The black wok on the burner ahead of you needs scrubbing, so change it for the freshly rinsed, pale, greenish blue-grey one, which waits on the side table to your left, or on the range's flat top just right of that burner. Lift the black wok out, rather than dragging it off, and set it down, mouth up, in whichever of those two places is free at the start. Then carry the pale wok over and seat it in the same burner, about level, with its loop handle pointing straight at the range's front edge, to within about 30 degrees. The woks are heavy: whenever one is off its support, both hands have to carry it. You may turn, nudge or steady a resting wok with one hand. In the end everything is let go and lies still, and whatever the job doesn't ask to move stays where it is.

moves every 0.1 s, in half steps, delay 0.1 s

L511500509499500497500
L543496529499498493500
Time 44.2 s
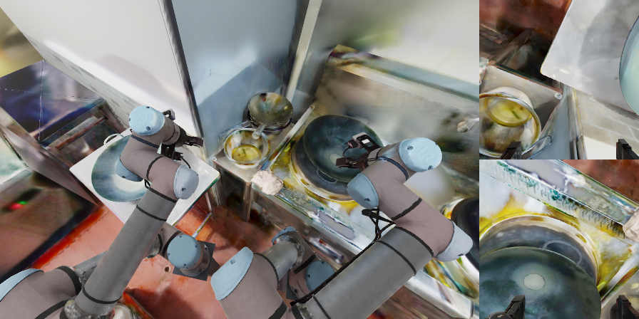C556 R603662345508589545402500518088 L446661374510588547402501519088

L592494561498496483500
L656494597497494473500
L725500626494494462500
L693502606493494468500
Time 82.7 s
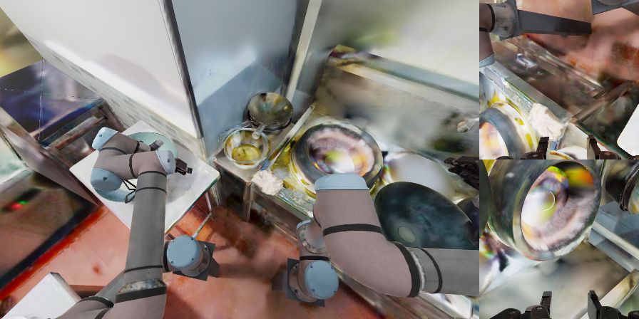C556 R680646338498557582436436543038 L444679349566575507426563524038

L493508492
L497506496
L499504497
L499504497
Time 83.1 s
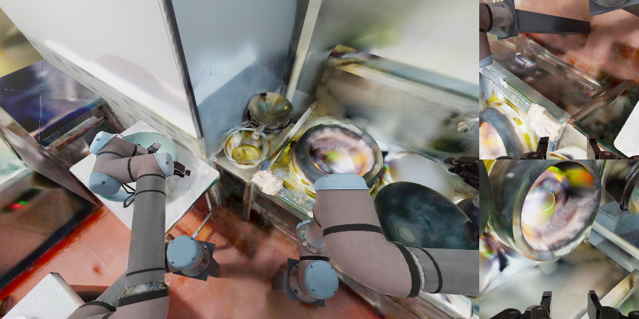C556 R680646338498557582436436543038 L443680348566575508426563524038

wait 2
L497498505
L486488522500498500500
L469474547501496498500
L442458578503494499500
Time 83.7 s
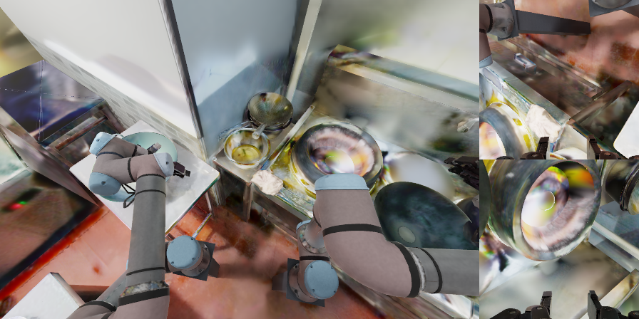C556 R680646338498557582436436543038 L442680349566575508426563523038

L413446610505492498500
L381440638505490498500
L345442661506488497500
L308450679508486498500
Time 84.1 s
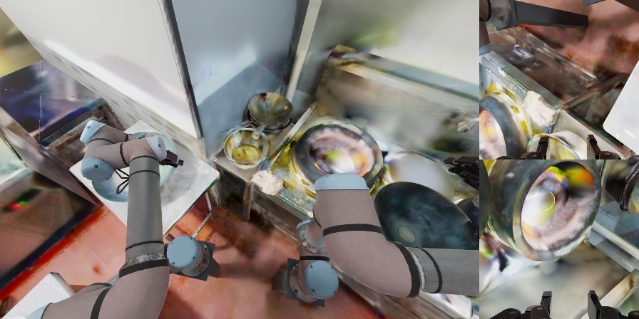C556 R680646338498557582436436543038 L433675360566574511426563522038

L340464642505488498500
L310478646507488499500
L276496645508486498500
L314502614505488498500
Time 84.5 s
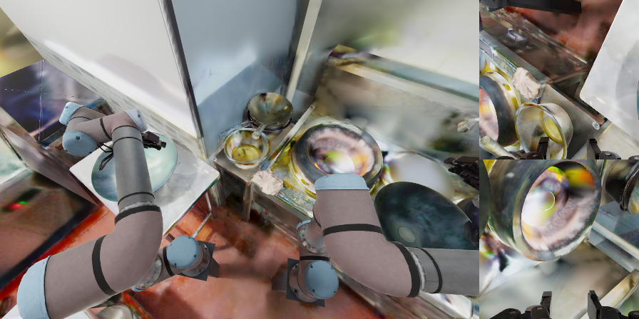C556 R680646338498557582436436543038 L412670379566573516425563520038

L274520616508486498500
L237542609508486498500
L283540584508488498500
L246562575508486498500
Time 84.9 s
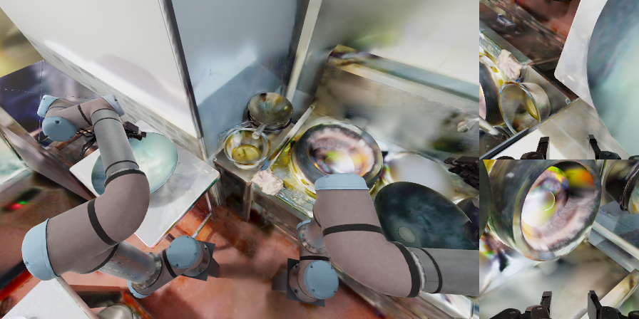C556 R680646338498557582436436543038 L386671393566572522425563517038

L311552550505490498500
L273574540508488498500
L243598525510488499500
L287584516508490498500
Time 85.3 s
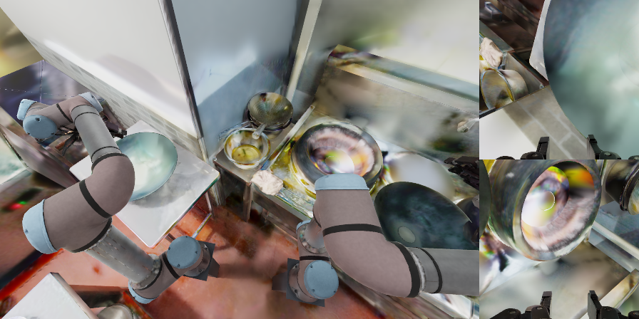C556 R680646338498557582436436543038 L359678400565571528424564515038

L265606498508488498500
L258620481510486499500
L309600480507490499500
L306610466507488499500
